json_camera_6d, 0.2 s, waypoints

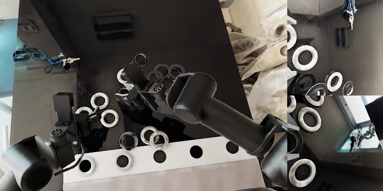R -69 -14 836, -63 -12 77, 55 -76 34, 42. L -197 49 807, 9 -42 91, 100 0 -10, 79. Camera 843, 0 -33 -94
{"right": {"position": [-0.069, -0.014, 0.836], "rotation": [-0.541, -0.641, -0.545, 0.554, -0.759, 0.342], "gripper": 0.042}, "left": {"position": [-0.197, 0.049, 0.807], "rotation": [-0.041, -0.909, -0.414, 0.995, 0.000, -0.098], "gripper": 0.079}}

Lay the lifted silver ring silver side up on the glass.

{"right": {"position": [-0.052, -0.021, 0.800], "rotation": [-0.326, -0.740, -0.588, 0.560, -0.652, 0.510], "gripper": 0.030}, "left": {"position": [-0.173, 0.032, 0.770], "rotation": [-0.244, -0.894, -0.377, 0.943, -0.128, -0.306], "gripper": 0.080}}
